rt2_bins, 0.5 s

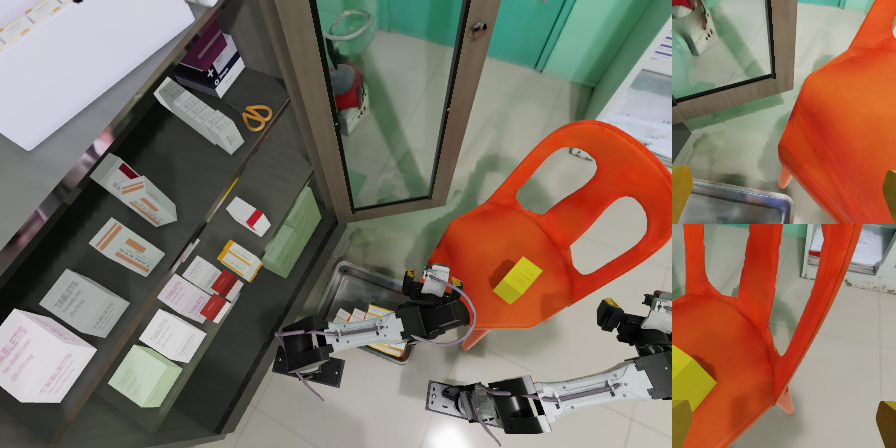R 267 -509 309, 83 -4 -55, -2 -100 4, 94. L 289 -82 180, 86 -2 -51, -2 -100 1, 93. Camera -34 -8 1257, 36 19 -91, 22 -97 -11

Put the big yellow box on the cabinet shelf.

0 128 128 128 128 128 128 0 123 72 121 127 126 89 1
